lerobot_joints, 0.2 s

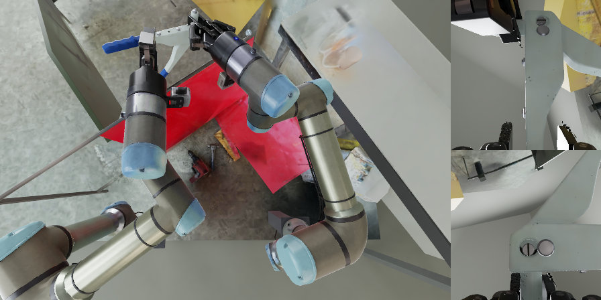R joints 110 -69 58 -158 -72 18, 683 79 1148, 76 62 -19, -54 77 35, 19. L joints 37 -92 83 -152 -33 -90, 613 180 1164, 98 9 -19, -20 26 -94, 40. Camera 290 11 1568, 15 -2 -99, 0 -100 2
{"right_j1.pos": 110.0, "right_j2.pos": -69.2, "right_j3.pos": 58.2, "right_j4.pos": -157.9, "right_j5.pos": -72.0, "right_j6.pos": 17.8, "right_grip.pos": 22, "left_j1.pos": 37.3, "left_j2.pos": -91.9, "left_j3.pos": 82.6, "left_j4.pos": -151.7, "left_j5.pos": -33.4, "left_j6.pos": -89.8, "left_grip.pos": 46}

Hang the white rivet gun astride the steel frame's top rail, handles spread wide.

{"right_j1.pos": 110.0, "right_j2.pos": -69.2, "right_j3.pos": 58.2, "right_j4.pos": -157.9, "right_j5.pos": -72.0, "right_j6.pos": 17.8, "right_grip.pos": 0, "left_j1.pos": 37.3, "left_j2.pos": -91.9, "left_j3.pos": 82.6, "left_j4.pos": -151.7, "left_j5.pos": -33.5, "left_j6.pos": -89.7, "left_grip.pos": 41}
